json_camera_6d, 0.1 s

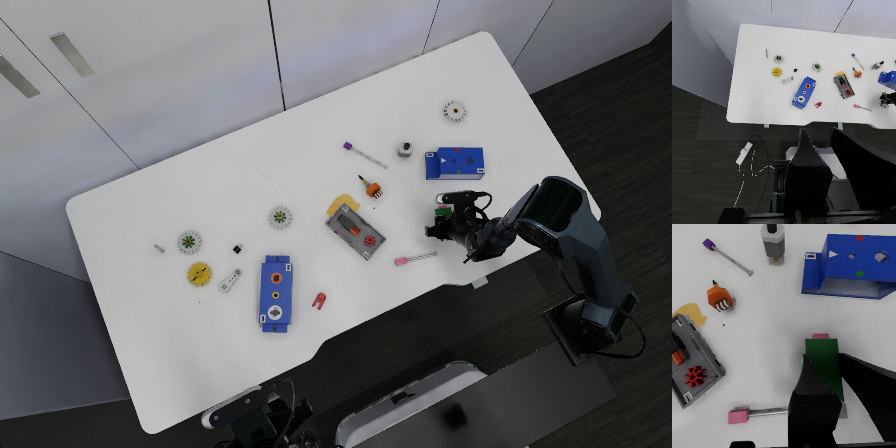R 261 -10 1233, -14 -23 96, 98 -15 11, 39. L -118 277 810, -22 -26 94, 88 -47 8, 31. Camera 1229, 2 -26 -96
{"right": {"position": [0.261, -0.010, 1.233], "rotation": [-0.118, -0.962, -0.245, 0.983, -0.148, 0.111], "gripper": 0.039}, "left": {"position": [-0.118, 0.277, 0.810], "rotation": [-0.421, -0.844, -0.332, 0.879, -0.471, 0.081], "gripper": 0.031}}

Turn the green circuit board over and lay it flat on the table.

{"right": {"position": [0.255, -0.010, 1.227], "rotation": [-0.006, -0.987, -0.163, 0.989, -0.030, 0.142], "gripper": 0.024}, "left": {"position": [-0.133, 0.243, 0.806], "rotation": [-0.517, -0.813, -0.266, 0.836, -0.547, 0.047], "gripper": 0.030}}
